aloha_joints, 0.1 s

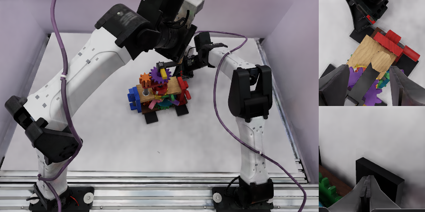R joints 12 145 117 -40 -43 9, 488 -81 24, 13 73 -67, 25 -68 -69, 0. L joints -44 120 137 -55 -4 -4, 397 -63 298, 61 -49 -62, -63 -78 1, 38. Camera -2 3 704, 46 -3 -89, 0 -100 3
[-0.770, 2.103, 2.384, -0.960, -0.061, -0.063, 0.44, 0.202, 2.522, 2.047, -0.701, -0.752, 0.164, 0.00]

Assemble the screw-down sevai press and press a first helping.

[-0.765, 2.163, 2.443, -0.988, -0.045, -0.048, 0.44, 0.206, 2.529, 2.048, -0.721, -0.716, 0.163, 0.00]
